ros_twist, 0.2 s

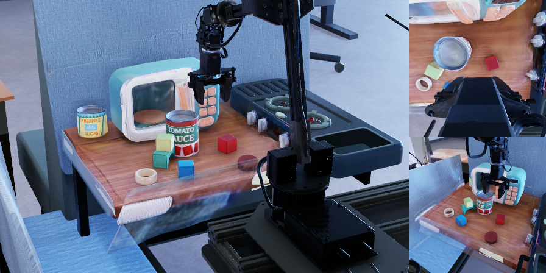R 349 0 130, 0 1 -100, -3 -100 -1, 47. Camera -889 554 638, 84 -36 -40, -40 -92 0

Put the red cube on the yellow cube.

twist: {linear: {x: 0.002, y: -0.076, z: -0.093}, angular: {x: 0.00, y: -0.06, z: 0.49}}
gripper: {position: 0.048}
